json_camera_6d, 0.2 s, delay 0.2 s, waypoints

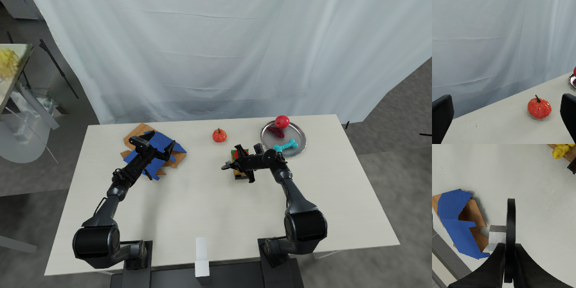R 77 91 977, -59 16 79, 38 92 9, 7. L -220 -22 933, 47 -66 59, 88 40 -25, 96. Camera 1054, 3 -56 -83
{"right": {"position": [0.077, 0.091, 0.977], "rotation": [0.716, -0.358, 0.600, 0.380, 0.920, 0.095], "gripper": 0.007}, "left": {"position": [-0.220, -0.022, 0.933], "rotation": [0.069, -0.635, -0.769, 0.879, 0.404, -0.254], "gripper": 0.096}}

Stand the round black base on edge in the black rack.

{"right": {"position": [0.136, 0.106, 1.017], "rotation": [0.910, -0.022, 0.414, 0.177, 0.924, -0.340], "gripper": 0.000}, "left": {"position": [-0.331, -0.013, 0.947], "rotation": [0.191, -0.718, -0.670, 0.981, 0.165, 0.103], "gripper": 0.097}}
